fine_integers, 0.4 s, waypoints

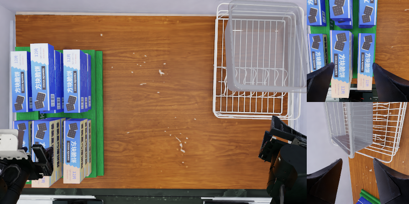R 377 -321 328, 57 -45 -69, -76 1 -64, 55. L 312 314 337, 62 1 -78, 2 -100 0, 67. Camera 452 8 971, -2 0 -100, 2 -100 0
37732,-32112,32831,-17506,21115,-11581,5547,31200,31447,33748,-29574,-259,-10351,6705

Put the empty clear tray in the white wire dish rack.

done
